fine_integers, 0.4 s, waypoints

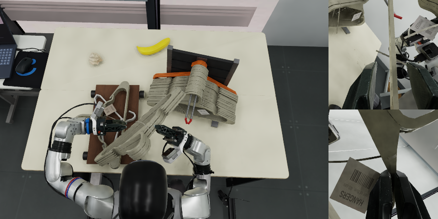R 233 -20 351, 25 82 51, -28 -45 85, 4. L 267 102 260, 8 -99 -11, -60 -13 79, 35. Camera -11 -45 1102, 38 0 -93, 1 -100 0
23291,-1957,35081,1069,13870,23924,402,26712,10243,25951,16362,-4882,5496,3499

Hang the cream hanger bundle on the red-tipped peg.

20532,-14162,39911,3186,10539,23607,0,29286,12228,22991,19828,-4521,8111,3624
